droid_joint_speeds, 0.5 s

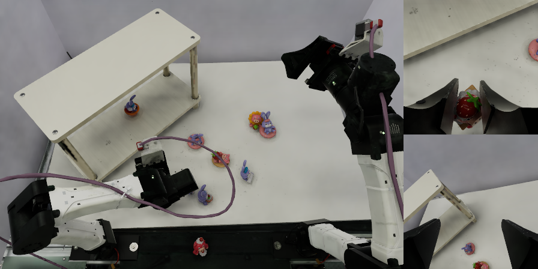R joints 8 65 92 -34 -8 27, 325 -224 457, 96 26 -12, 18 -87 -46, 83. L joints -66 74 47 -51 -64 -77, 217 162 126, 85 30 -42, 32 -95 -2, 30. Camera -165 9 952, 51 0 -86, -1 -100 0

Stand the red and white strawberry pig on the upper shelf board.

[0.00, 0.00, 0.00, 0.00, 0.00, 0.00, 0.00, 0.00, 0.00, 0.00, 0.00, 0.00, 0.00, 1.00]
